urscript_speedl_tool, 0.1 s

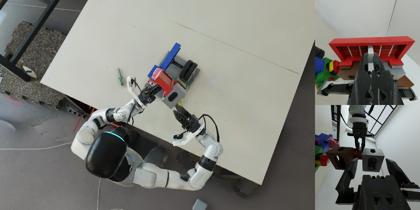R 74 1080 238, -72 -24 65, -13 -88 -47, 79. L 22 1084 345, 76 -37 53, -9 -87 -48, 12. Camera 1398, 0 97 23, 100 0 0

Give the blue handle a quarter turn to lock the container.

speedl(in_tool([-0.074, -0.140, -0.045, 0.58, -0.76, 0.07]), a=5) # right
rq_move(13) # right
speedl(in_tool([0.040, -0.004, 0.099, 0.77, -0.21, 0.80]), a=5) # left
rq_move(255) # left
